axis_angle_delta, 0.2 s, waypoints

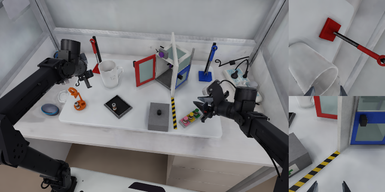R 367 -156 111, 52 73 -43, 81 -58 0, 28. L 421 319 178, 74 11 -67, 56 45 70, 27. Camera -110 -37 710, 61 13 -78, 18 -98 -2

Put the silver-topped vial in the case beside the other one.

right position: 0.0 0.0 0.0
left position: -2.5 -0.5 -0.3; rotation: 0.92 0.08 -0.38 11.9; gripper: 2.8
